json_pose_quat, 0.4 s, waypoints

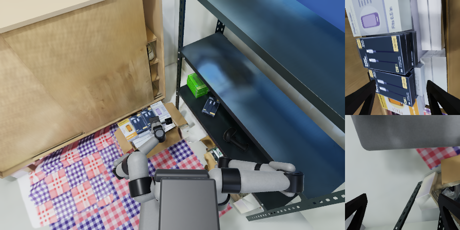R 77 -225 441, -43 -1 -90, 89 -15 -43, 89. L 500 164 356, 50 14 -85, -80 -32 -52, 62. Camera -174 29 1640, 51 1 -86, 3 -100 1
{"right": {"position": [0.077, -0.225, 0.441], "rotation": [0.140, -0.738, -0.638, 0.172], "gripper": 0.089}, "left": {"position": [0.500, 0.164, 0.356], "rotation": [0.208, -0.792, 0.547, -0.172], "gripper": 0.062}}

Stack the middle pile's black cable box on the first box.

{"right": {"rotation": [0.141, -0.738, -0.638, 0.172]}, "left": {"position": [0.503, 0.271, 0.299], "rotation": [0.173, -0.855, 0.479, -0.096], "gripper": 0.073}}
